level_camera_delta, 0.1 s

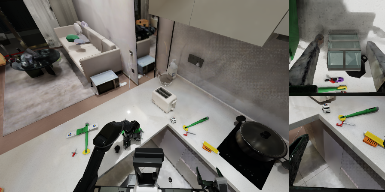R 338 750 168, 2 18 98, 100 1 -3, 101. L -144 931 393, -18 98 -1, 10 1 -99, 65. Camera 966, 0 72 70, 100 0 0

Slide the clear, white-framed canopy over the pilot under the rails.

L497507499499500501501
